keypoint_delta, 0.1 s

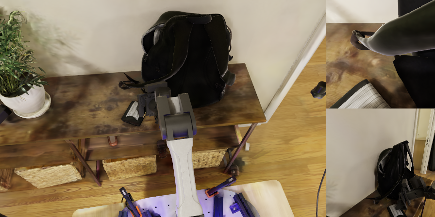R -74 971 632, -52 49 70, 86 26 44, 70. Camera 999, 1 84 54, 100 -1 0

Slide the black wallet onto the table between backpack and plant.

R495515503508500506502495501
